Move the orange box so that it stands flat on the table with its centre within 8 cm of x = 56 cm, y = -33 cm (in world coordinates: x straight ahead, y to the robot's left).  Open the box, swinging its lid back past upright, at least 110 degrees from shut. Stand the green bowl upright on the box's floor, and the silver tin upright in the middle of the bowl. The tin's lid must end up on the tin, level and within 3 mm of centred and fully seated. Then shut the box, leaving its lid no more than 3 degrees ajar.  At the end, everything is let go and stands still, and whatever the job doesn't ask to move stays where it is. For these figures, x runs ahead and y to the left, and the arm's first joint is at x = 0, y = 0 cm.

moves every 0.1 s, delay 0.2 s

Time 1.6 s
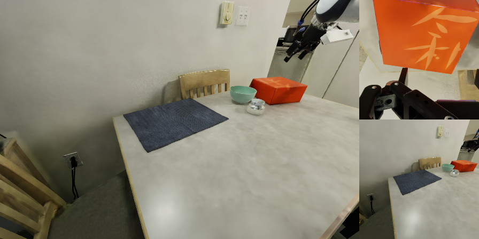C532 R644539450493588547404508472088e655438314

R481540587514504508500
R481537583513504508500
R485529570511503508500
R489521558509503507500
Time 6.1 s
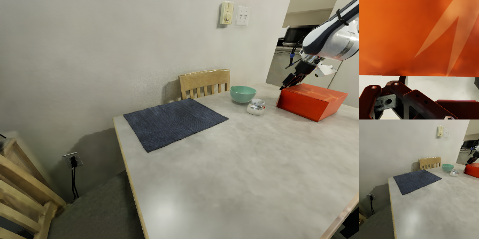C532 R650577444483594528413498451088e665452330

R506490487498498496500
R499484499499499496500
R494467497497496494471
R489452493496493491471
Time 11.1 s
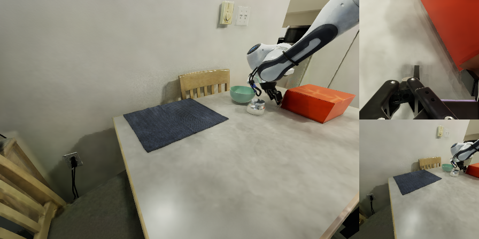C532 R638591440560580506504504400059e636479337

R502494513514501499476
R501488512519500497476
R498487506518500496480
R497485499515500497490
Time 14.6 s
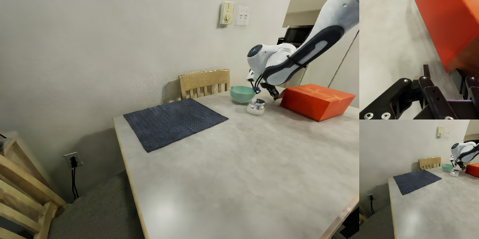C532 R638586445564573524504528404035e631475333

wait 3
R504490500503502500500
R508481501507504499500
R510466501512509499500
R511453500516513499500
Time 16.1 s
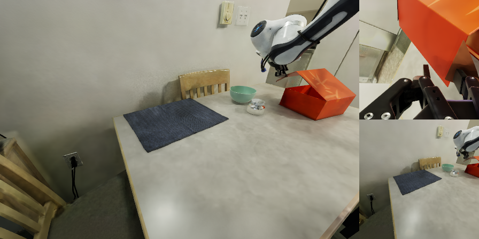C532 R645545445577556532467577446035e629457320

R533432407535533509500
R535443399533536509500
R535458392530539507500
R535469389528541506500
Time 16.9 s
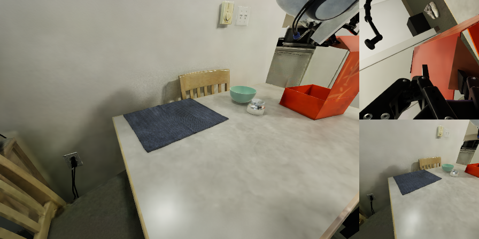C532 R661510401590543506458583538041e639432296

R537538389510536509500
R536548392508535510500
R533559400504532511500
R530565407502529512500
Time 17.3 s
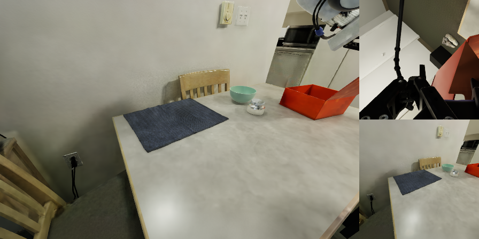C532 R672514373586546479477573565045e649426290

R523569421499525514500
R517570433498521515500
R498557447497516514500
R481543457498513512500
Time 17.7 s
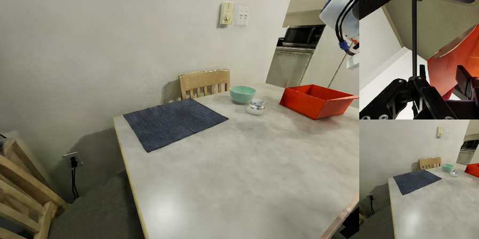C532 R683533349573552456493570571045e657424288

R460525474498507511500
R446512488499502510500
R441512518500493515500
R441515544501486520500
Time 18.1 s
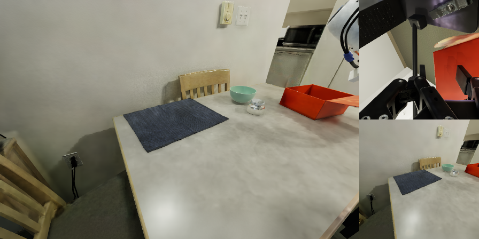C532 R679541341565557449494570571045e657424288

R444521566500480524500
R448525577499477526500
R450527582498475527500
R452528585498474527500
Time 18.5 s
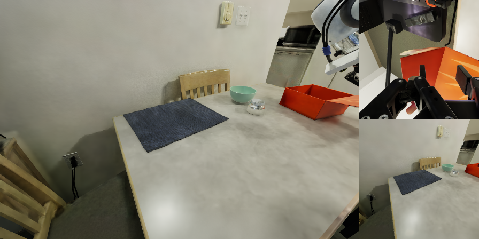C532 R662544356561569462470564570045e652426290

R453529587499474528500
R453528588499474528500
R453528589499473528500
R452527590500473527500
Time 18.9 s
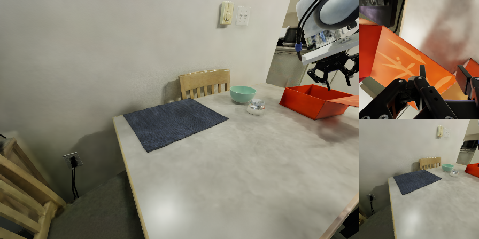C532 R647551382549585479437551558045e643431298

R452527591500472527500
R452527592501472527500
R451527594501472527500
R451527596502472527500
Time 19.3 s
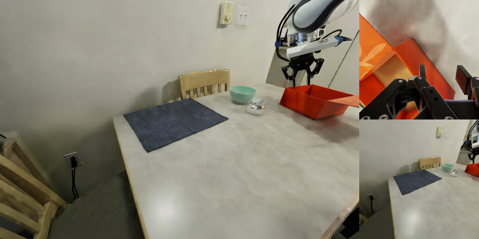C532 R631558411526596493410527534045e639442312

R452526594502473526500
R454525591503475525500
R462521575502480521500
R468517559501484517500
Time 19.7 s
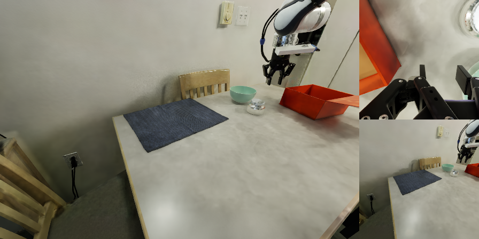C532 R619564434505600498401505511045e640454325

R477510538500489511500
R483505522500493507500
R487501511500496504500
R489499505500497503500
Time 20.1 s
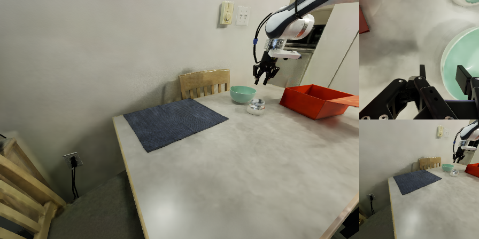C532 R613569450490599499401490496045e644471337

R491498502500498503500
R494498500499498503500
R496499499
hold
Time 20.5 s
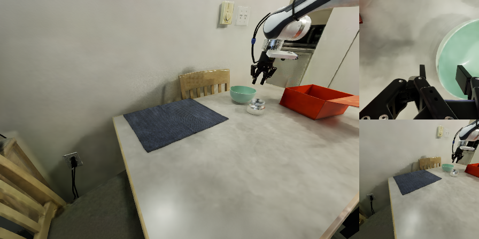C532 R611569452488599500401488494045e644474338

hold
R502501500
R502501500
hold
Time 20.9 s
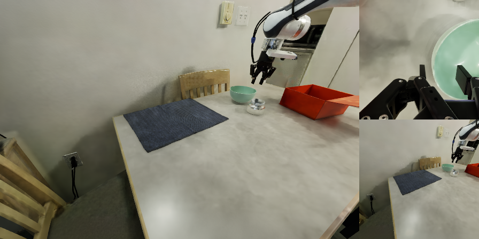C532 R610569451487599499401486493045e644474339

hold
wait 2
R499509504
R499518508
R498527509
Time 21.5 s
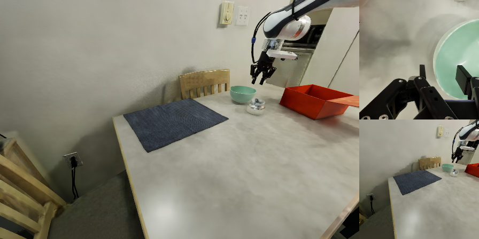C532 R610569452487599498401487493045e644476339

R497533509
R497532507
R497528507
R498517507
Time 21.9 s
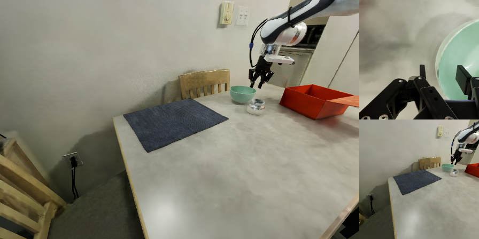C532 R609577452488599497401488492045e644481341

R498508508503502501500
R498501508503502501500
R499499507503502501500
R500499504502502501460
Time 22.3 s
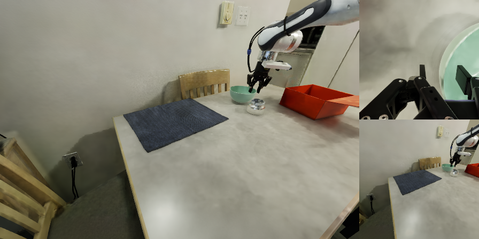C532 R609582452488599497401488492045e643485341

R501500501502502501460
R501500499501502501460
R501500498501501501469
R501489497501501500478
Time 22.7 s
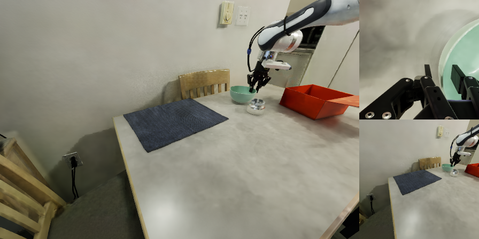C532 R609582453488599498401487492022e643485341

R502477497501501500488
R508461495500499500500
R514448492500496500500
R532439485499489500500
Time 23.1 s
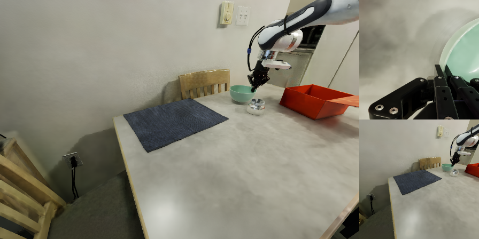C532 R609580454487599499401487492004e644484341

R547435478498483500497
R563439472498477499497
R571443467498474498497
R576455463498470498497
